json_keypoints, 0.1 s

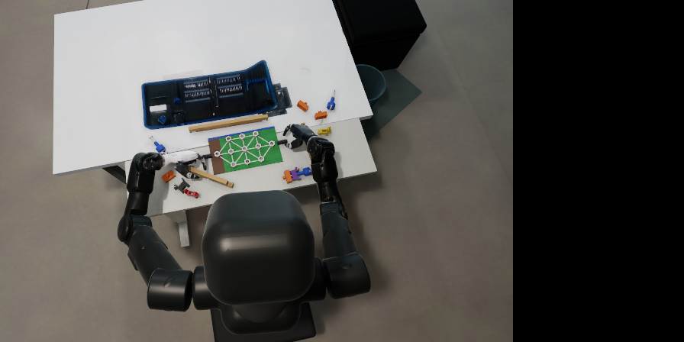R 513 -149 32, 0 68 -74, 100 3 4, 36, tips -33 85 168, -36 142 179, -33 94 115, -52 95 113, -70 99 108. L 399 190 37, -56 -55 -62, 78 -60 -17, 34, tips 3 88 164, 5 145 178, 14 99 112, 32 102 111, 50 107 111. Camera 25 -5 1151, 31 -2 -95, -8 -100 -1
{"right": {"points": [512.9, -229.9, 119.9, 485.6, -149.5, 30.7, 541.3, -147.7, 32.7], "thumb": [-33.3, 85.3, 167.9], "index": [-36.3, 142.1, 179.2], "middle": [-33.1, 93.6, 115.2], "ring": [-52.0, 94.9, 112.8], "little": [-70.2, 98.6, 108.4]}, "left": {"points": [466.1, 256.0, 111.5, 420.3, 173.2, 32.8, 377.8, 205.9, 41.9], "thumb": [3.3, 88.3, 164.4], "index": [5.3, 144.6, 177.5], "middle": [13.6, 99.3, 111.5], "ring": [32.1, 102.3, 110.8], "little": [49.5, 107.1, 110.5]}}

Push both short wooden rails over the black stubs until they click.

{"right": {"points": [512.8, -230.2, 119.8, 483.0, -149.7, 30.6, 543.7, -147.8, 32.7], "thumb": [-33.2, 86.2, 167.7], "index": [-36.3, 141.7, 179.2]}, "left": {"points": [470.5, 263.3, 128.4, 427.7, 178.7, 48.7, 380.0, 215.3, 58.8], "thumb": [3.3, 88.8, 164.3], "index": [5.3, 144.3, 177.5]}}
